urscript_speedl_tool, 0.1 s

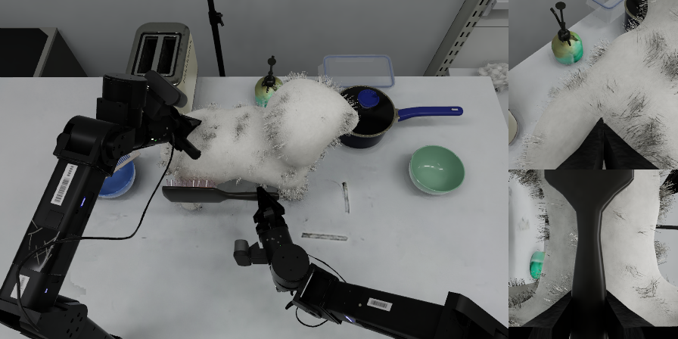R -7 710 296, -29 5 96, -5 -100 4, 23. L -136 613 407, 53 67 52, 69 2 -72, 0. Camera 895, -3 89 45, 100 3 0

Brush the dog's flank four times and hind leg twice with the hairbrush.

speedl(in_tool([0.085, -0.124, 0.037, 0.09, 0.05, -0.36]), a=5) # right
rq_move(255) # right
speedl(in_tool([-0.003, 0.000, 0.005, 0.00, 0.00, 0.00]), a=5) # left
rq_move(255) # left
